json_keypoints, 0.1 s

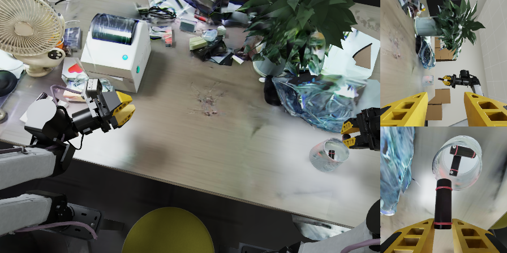R 347 -407 170, 12 17 -98, -96 -21 -16, 17. L 295 177 185, 64 -77 1, -2 0 100, 38. Camera 24 -7 698, 43 3 -90, 20 -98 7
{"right": {"points": [331.7, -428.3, 287.6, 364.5, -403.5, 173.4, 328.6, -411.4, 167.4]}, "left": {"points": [218.6, 269.6, 183.9, 294.4, 177.0, 214.4, 295.4, 176.9, 156.0]}}

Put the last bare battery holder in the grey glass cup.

{"right": {"points": [335.6, -440.5, 268.3, 357.3, -418.0, 151.8, 334.1, -421.6, 149.2]}, "left": {"points": [211.0, 274.1, 176.8, 287.5, 181.3, 205.6, 286.7, 181.3, 146.3]}}
